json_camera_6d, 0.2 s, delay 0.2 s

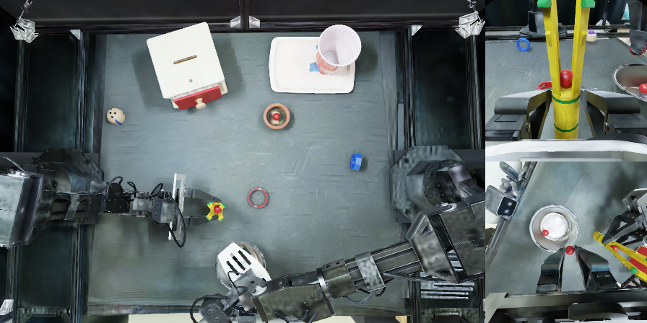R 0 220 729, -18 0 98, -61 -78 -12, 17. L -61 112 769, 99 10 14, -9 99 -7, 29. Camera 849, -1 -8 -100
{"right": {"position": [0.000, 0.220, 0.729], "rotation": [-0.769, 0.624, -0.141, -0.613, -0.782, -0.115], "gripper": 0.017}, "left": {"position": [-0.061, 0.112, 0.769], "rotation": [0.147, -0.061, -0.987, -0.087, 0.993, -0.074], "gripper": 0.029}}

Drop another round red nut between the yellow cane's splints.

{"right": {"position": [-0.020, 0.170, 0.630], "rotation": [-0.794, 0.499, -0.346, -0.511, -0.857, -0.065], "gripper": 0.000}, "left": {"position": [-0.061, 0.112, 0.769], "rotation": [0.147, -0.061, -0.987, -0.087, 0.993, -0.074], "gripper": 0.000}}
